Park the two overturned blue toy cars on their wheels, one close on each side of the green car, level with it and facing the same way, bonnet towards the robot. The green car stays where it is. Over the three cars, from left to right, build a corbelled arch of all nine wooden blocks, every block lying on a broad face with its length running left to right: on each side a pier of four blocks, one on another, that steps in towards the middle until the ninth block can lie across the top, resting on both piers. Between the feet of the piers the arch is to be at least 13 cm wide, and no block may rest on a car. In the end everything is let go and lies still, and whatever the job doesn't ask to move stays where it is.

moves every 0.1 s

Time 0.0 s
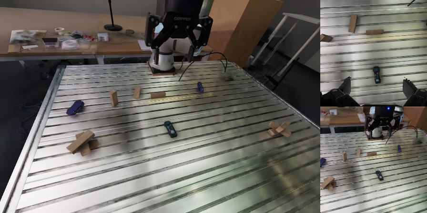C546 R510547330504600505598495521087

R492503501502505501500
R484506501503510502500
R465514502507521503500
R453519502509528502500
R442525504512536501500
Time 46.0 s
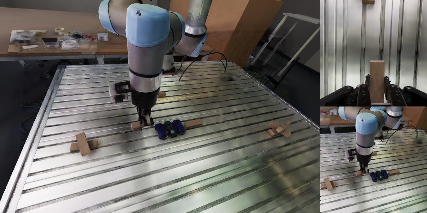C546 R492599314499600500468499595024

R506519482
R505518488500500499490
R503515494
R501509498
R500507499
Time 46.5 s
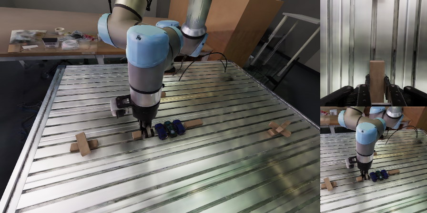C546 R494606309500600500468500595024

R500503500500500500520
R500502500500500500520
R500501501500500500520
R501501501500500500512
hold
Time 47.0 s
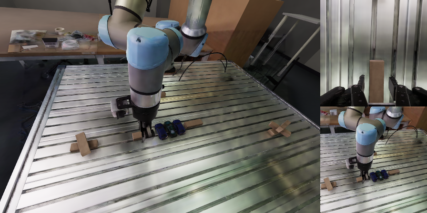C546 R494607309500600500468500595044

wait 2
R498490499500501500500
R497481499500503500500
R480467493500516500500
R464462489500528500500
R446467484500541500500
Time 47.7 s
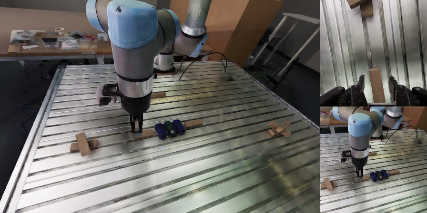C546 R486596307500600501491499600044

R442478483500546500500
R438490481500550500500
R438495481500550500500
R439502483500548500500
R442506484500546500500
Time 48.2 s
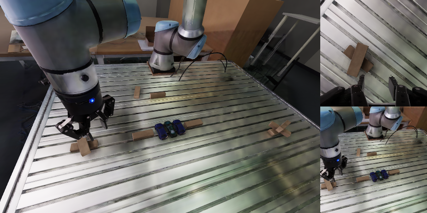C546 R458592299500600500563500578044

R457509488500534500500
R469509491500524501500
R486505496500511500500
R493502498500505500500
hold
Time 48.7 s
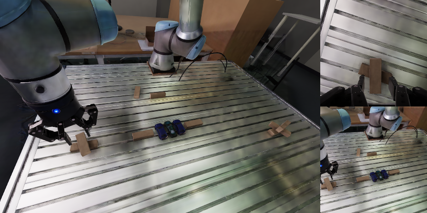C546 R449595296500600500582499557044

hold
hold
R499506500
R499512500
R499518500500499500500
R499519501
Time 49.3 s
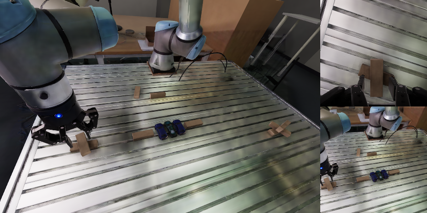C546 R448599295500600500582500557044

R499516501
R500512501
R500508501
R500506501
R500504501
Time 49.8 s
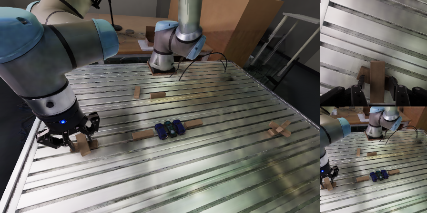C546 R448603295500600500582500558044

R500502501
hold
hold
hold
R500500500500500500460
R500500500500500501460
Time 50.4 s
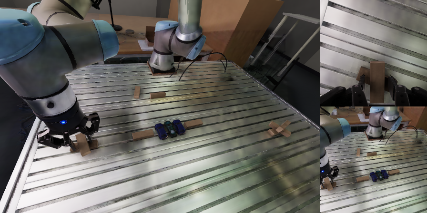C546 R448603296500600500582500558035

R500499500500500501460
R501499500500500500473
R503490501500498500475
R505482502500496500475
R521471509500483500476
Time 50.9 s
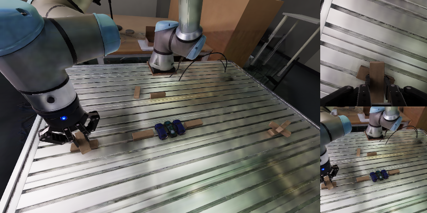C546 R449601296500600500581500559024

R537468517500470500490
R553473524500458500490
R557482526499454500490
R560492527500452500490
R560495527499451500490
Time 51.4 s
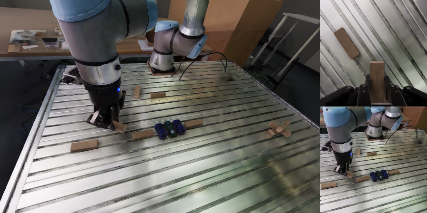C546 R470591307500600500532500595024

R557502526500453500490
R555506525500455500490
R541508518500467500490
R529508513499477500490
R512504505499490500490
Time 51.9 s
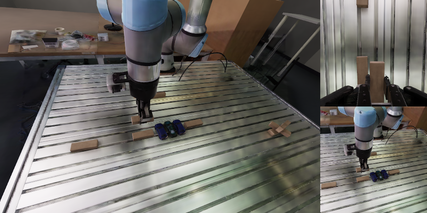C546 R492593317500600500472500596024

R506502502500496500490
hold
hold
hold
hold
R502503492
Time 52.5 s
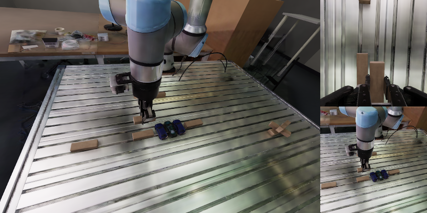C546 R493594317500600500468500595024

R503507485
R505514481
R505519482
R503518488
R501514493
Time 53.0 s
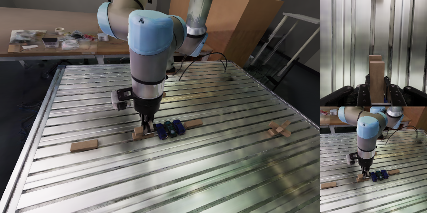C546 R495601310500600500468500595024

R500509498
R501507499
R501504500500500499520
R501502501500500499520
R500501501500500499520
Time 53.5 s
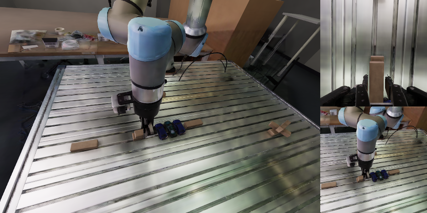C546 R495603310501600500468500595032

R499500501500500500512
R499500501
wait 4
R500492501
R499484503500498500500
R495473519500487500500
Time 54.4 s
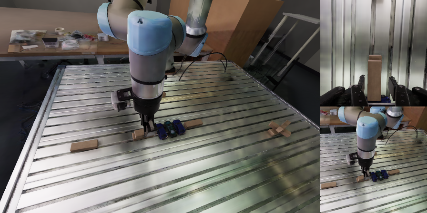C546 R495599311501600500466500594044

R491468534500477500500
R487475552500467501500
R486485558500463501500
R484495563500460500500
R484496562500460500500
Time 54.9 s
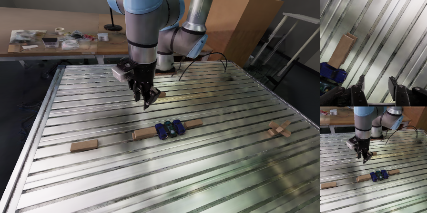C546 R490591332500600500426500568044

R484500563500460500500
R485502563500460500500
R485507559500462500500
R486510555500464500500
R490511541500474500500
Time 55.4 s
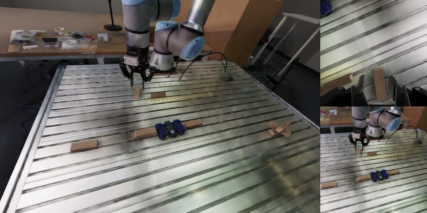C546 R483593360500600500401500512044

R493509528500482500500
R497505512500492500500
R499502505500496500500
hold
hold
R500508500
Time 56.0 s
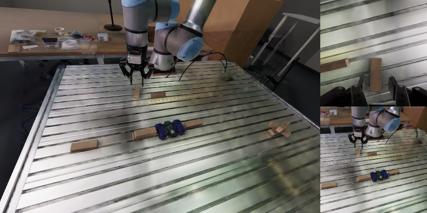C546 R481595367500600500400500496044

R500516500
R500524500
R500526501
R501522501
R500516500
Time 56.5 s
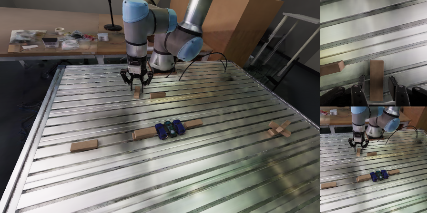C546 R481605367500600500400500496044

R500509500
R500507500
R501503500
hold
hold
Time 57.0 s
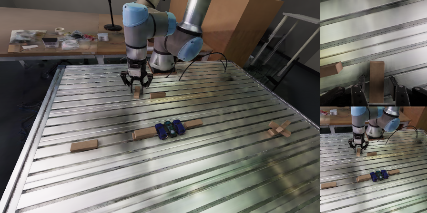C546 R481607367500600500400500496044

hold
R500500500499501500460
R500500500499501500460
R500499500499501500460
R500499500500500500473
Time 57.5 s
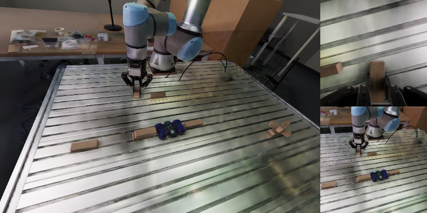C546 R481607367500600500400500497024

R501492500500501500476
R502486499500501500476
R514473491500509500476
R525466484500516500490
R541469475500526500490
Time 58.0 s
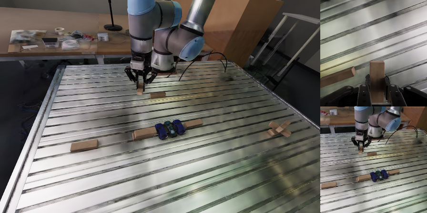C546 R487597363500600500401500511024

R548478472500530500490
R555487468500534500490
R555489468500534500490
R556493468500535500490
R556493468500534499490
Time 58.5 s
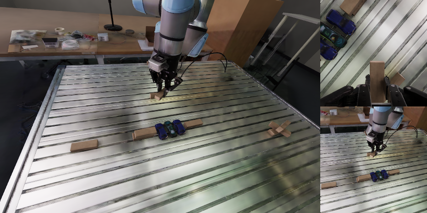C546 R512591349500600500420500560024

R556496467500535499490
R556499467500534499490
R552505469500533500490
R548508472500530500490
R535508480500522500490
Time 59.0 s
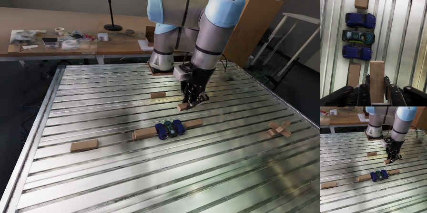C546 R535592335501600500460500591024

R524507486500515500490
R510504494500506500490
R504502497
hold
hold
